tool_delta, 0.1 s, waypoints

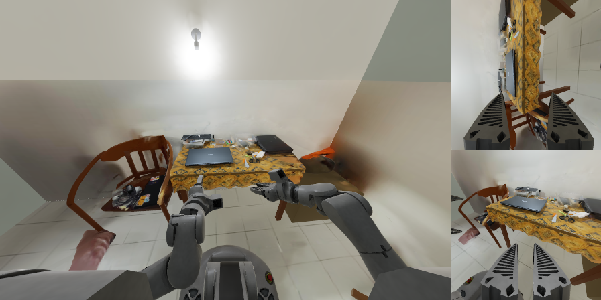R 165 520 498, -45 57 68, 84 0 55, 42. L -120 499 461, -9 51 85, 5 86 -51, 119. Base. Camera 621, 0 50 87, 100 0 0

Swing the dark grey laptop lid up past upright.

R500500500499499500501 L500500500500500500500 B515503500
